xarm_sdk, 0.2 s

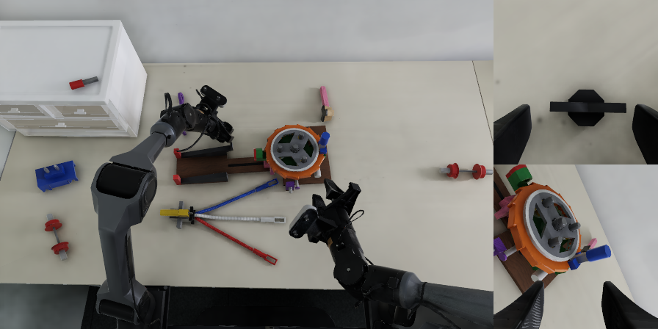R 240 -127 202, 87 15 -48, 49 -45 75, 41. L 490 133 48, 39 -31 -87, -61 -79 1, 73. Camera -11 4 989, 37 5 -93, 2 -100 -4
right.set_servo_cartesian([239.6, -126.7, 201.6, 122.5, -27.6, 83.1])
right.set_gripper_position(354)
left.set_servo_cartesian([489.6, 132.9, 47.7, 179.7, -29.9, -37.4])
left.set_gripper_position(627)

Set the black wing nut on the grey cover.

right.set_servo_cartesian([239.8, -126.6, 201.4, 122.5, -27.6, 83.1])
right.set_gripper_position(362)
left.set_servo_cartesian([494.1, 126.7, 39.1, 179.8, -29.9, -38.2])
left.set_gripper_position(628)
